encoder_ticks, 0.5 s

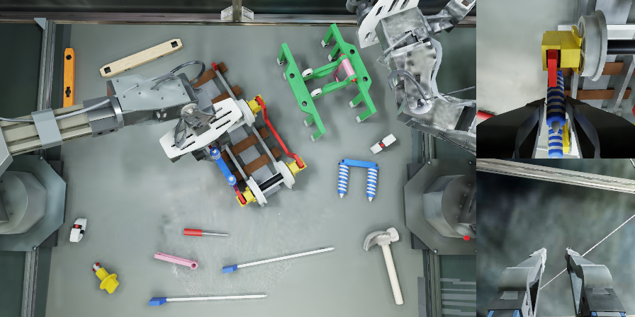R joints -25 -15 24 82 -50 5, 323 -148 404, 96 28 0, -4 13 99, 25. L joints 22 17 6 -16 64 -94, 103 42 91, -21 -15 -97, 53 -85 2, 16. Camera -4 0 845, 13 -1 -99, 1 -100 1
1758,1874,2326,2978,1477,2104,25,2303,2242,2118,1863,2773,974,16

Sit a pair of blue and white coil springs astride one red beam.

1762,1875,2326,2982,1475,2100,26,2302,2245,2121,1862,2772,976,0
